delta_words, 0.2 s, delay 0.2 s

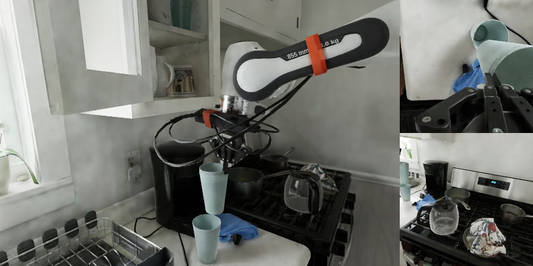R 72 232 632, -11 99 9, -79 -14 59, 2. Camera 538, 0 19 98, 100 2 0

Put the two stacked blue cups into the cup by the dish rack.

R left 29 down 45 near 11 cw 1 close 2
